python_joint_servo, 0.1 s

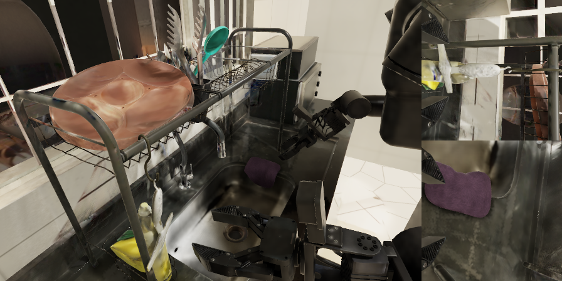R joints 30 -11 14 -127 -7 46 -7, 323 -138 59, 66 14 -74, 21 -98 0, 75. L joints 64 19 38 -119 45 -17 -14, 267 525 294, 98 14 -16, 14 -99 0, 75. Camera 80 769 666, 48 -72 -51, -84 -54 -4
right.servo_j([0.530, -0.195, 0.242, -2.218, -0.115, 0.800, -0.129])
right.gripper.move(0.075)
left.servo_j([1.114, 0.337, 0.664, -2.071, 0.790, -0.299, -0.241])
left.gripper.move(0.075)

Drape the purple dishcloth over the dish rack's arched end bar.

right.servo_j([0.471, -0.191, 0.263, -2.185, -0.184, 0.826, -0.199])
right.gripper.move(0.059)
left.gripper.move(0.076)
